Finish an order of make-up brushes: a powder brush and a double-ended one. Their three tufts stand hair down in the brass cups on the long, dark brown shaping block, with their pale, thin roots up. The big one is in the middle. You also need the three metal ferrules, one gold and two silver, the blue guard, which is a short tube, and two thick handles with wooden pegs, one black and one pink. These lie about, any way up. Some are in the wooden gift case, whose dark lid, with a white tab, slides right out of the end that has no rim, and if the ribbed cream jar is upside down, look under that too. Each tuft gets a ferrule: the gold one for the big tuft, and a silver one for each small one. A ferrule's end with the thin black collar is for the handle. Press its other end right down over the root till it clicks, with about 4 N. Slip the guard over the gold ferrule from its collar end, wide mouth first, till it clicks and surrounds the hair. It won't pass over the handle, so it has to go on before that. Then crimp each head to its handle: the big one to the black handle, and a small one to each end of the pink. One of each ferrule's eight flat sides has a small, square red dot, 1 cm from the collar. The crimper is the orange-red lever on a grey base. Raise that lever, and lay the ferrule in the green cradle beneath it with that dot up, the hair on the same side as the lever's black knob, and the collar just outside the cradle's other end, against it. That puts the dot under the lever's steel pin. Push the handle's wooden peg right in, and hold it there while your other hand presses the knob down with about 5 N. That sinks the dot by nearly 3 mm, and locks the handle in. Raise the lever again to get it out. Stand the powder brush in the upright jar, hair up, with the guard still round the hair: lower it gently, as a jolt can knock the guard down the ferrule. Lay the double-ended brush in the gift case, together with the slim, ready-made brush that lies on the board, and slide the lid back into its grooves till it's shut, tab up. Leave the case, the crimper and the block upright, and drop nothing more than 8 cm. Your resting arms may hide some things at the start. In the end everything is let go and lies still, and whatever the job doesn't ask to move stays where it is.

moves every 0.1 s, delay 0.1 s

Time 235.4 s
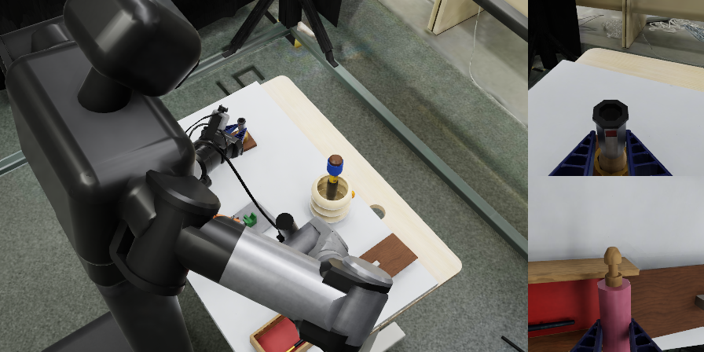C556 R531823395517596523571472565021e528710335 L481829515552527581584500446020e400759457

L501500499500500500481
L501500499500500500481
L501500499500500500481
L501493499
L501485499
L500480495499502504490
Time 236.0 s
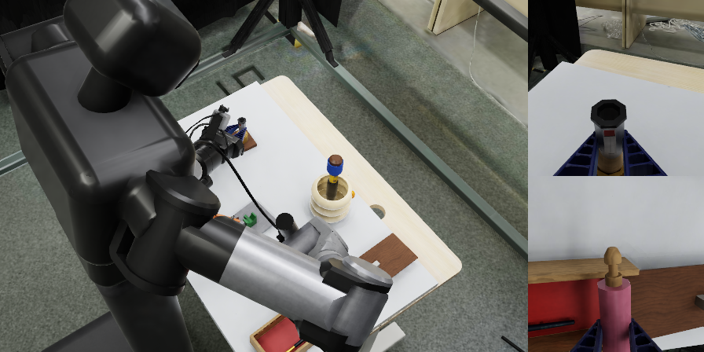C556 R531823395517596523571472565021e528710335 L481826515551527581584501446020e397759458

L500479490497504508490
L501488480495508515490e476495506
L502498472494512522490e484495509
L505502460493519527490
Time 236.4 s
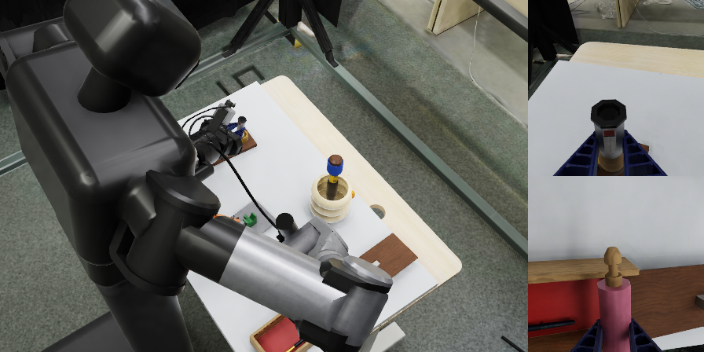C556 R531823395517596523571472565021e528710335 L481823507551545573575518436020e390757460

L505503455492523530490
L505502453491526530490
L508500454490529528490
L508500456490531525490
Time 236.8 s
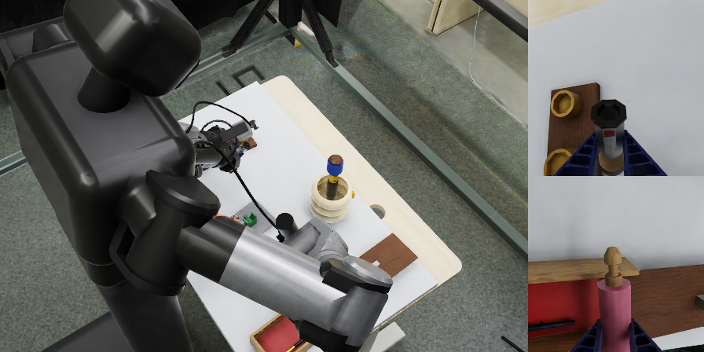C556 R531823395517596523571472565021e528710335 L481827487545577545532534411020e391755468

L508501457490532522490
L507502457489534519490
L506502457488536517490
L504503459487536514490
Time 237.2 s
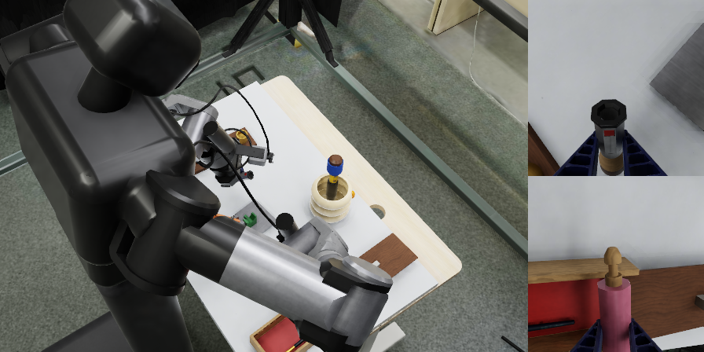C556 R531823395517596523571472565021e528710335 L483828466532594509474518405020e402752479

L504503459486536512490
L504503467487531508490e527493507
L505503473488525505490e522496501
L503503481492516503490
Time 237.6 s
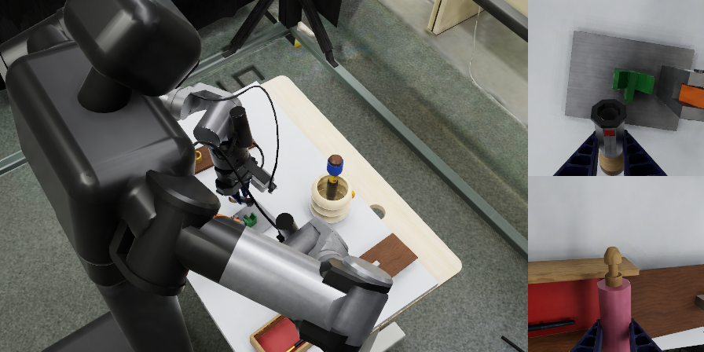C556 R531823395517596523571472565021e528710335 L483830450515596477432494427020e413748484

L503501489495510501490
L501501493497505500490
L501500499
L500500499
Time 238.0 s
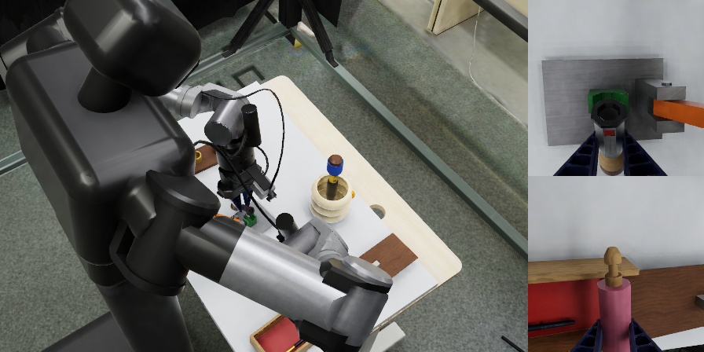C556 R531823395517596523571472565021e528710335 L484830447513595472426490433020e416748484

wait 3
L500503499500501500509
L501506499
L501507499
L501506499
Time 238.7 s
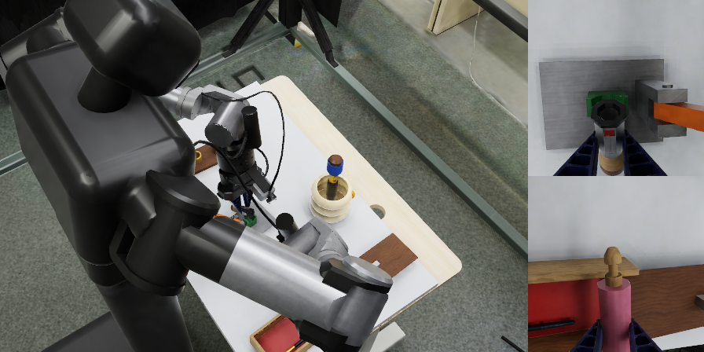C556 R531823395517596523571472565021e528710335 L484832447512595472426490434020e417748483

L501504500
L501503499
L501504498
L502504498
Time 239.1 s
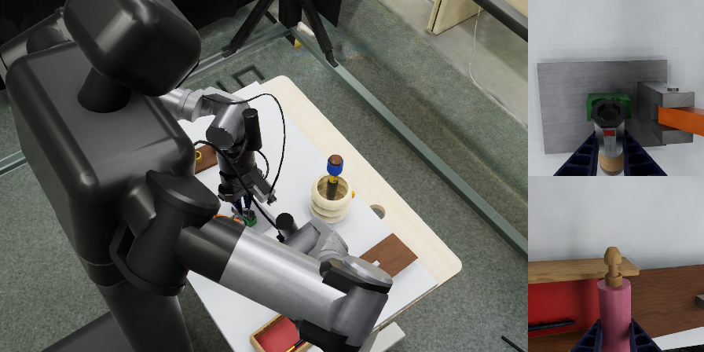C556 R531823395517596523571472565021e528710335 L484834446512595472426490434020e417748482

L502504499
L502504499
L501504500
L501502500
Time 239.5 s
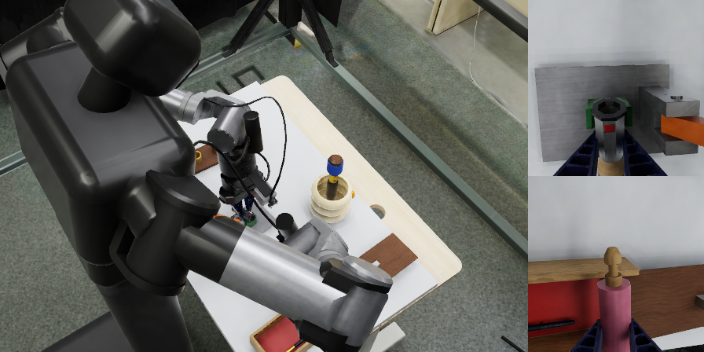C556 R531823395517596523571472565021e528710335 L485835446512595472426490434020e418749481

hold
hold
hold
L500500500500500500514
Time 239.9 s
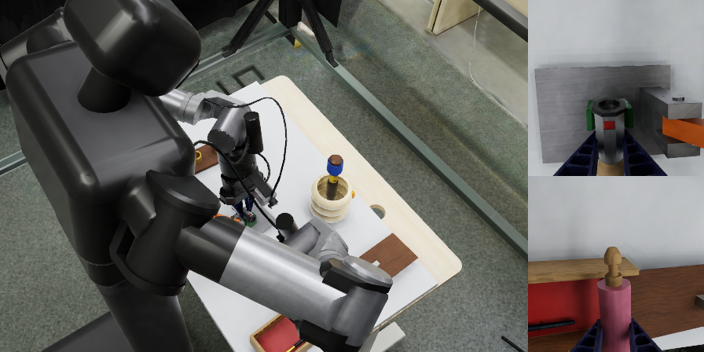C556 R531823395517596523571472565021e528710335 L485835446512595472426490434020e418749481

L500500500500500500509
hold
hold
hold
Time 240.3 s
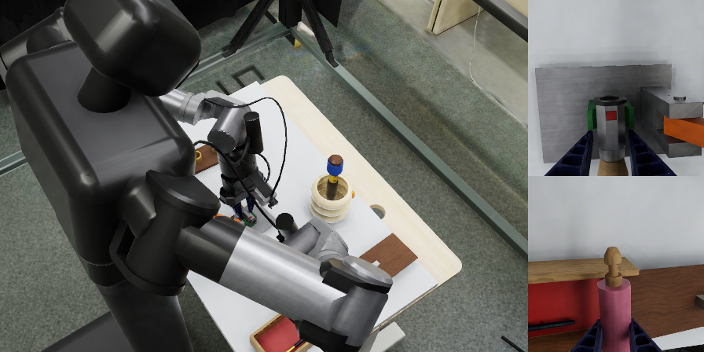C556 R531823395517596523571472565021e528710335 L485836446512595472426490434030e418748482

hold
L498488504500500500504
L495476507
L494459505499500500500
L493447499497500500500
